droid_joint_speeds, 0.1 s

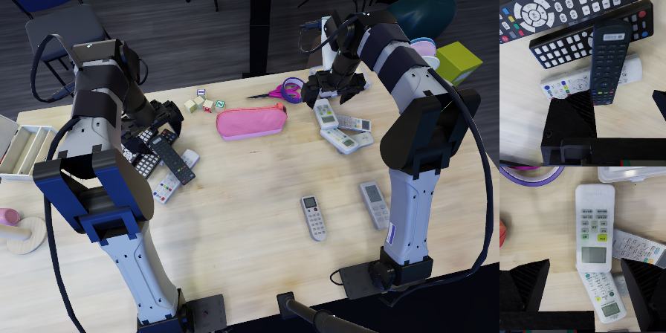R joints 1 136 130 -77 4 4, 490 -245 98, 14 -7 -99, -5 -100 6, 88. L joints 1 131 127 -88 4 -28, 435 245 112, -3 -7 -100, 50 -86 4, 79. Camera 71 74 661, 40 -8 -91, -19 -98 0

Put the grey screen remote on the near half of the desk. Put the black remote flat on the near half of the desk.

[0.00, -0.04, -0.07, 0.06, 0.01, -0.01, 0.08, 0.00, 0.00, 0.04, -0.04, 0.00, -0.01, 0.18]
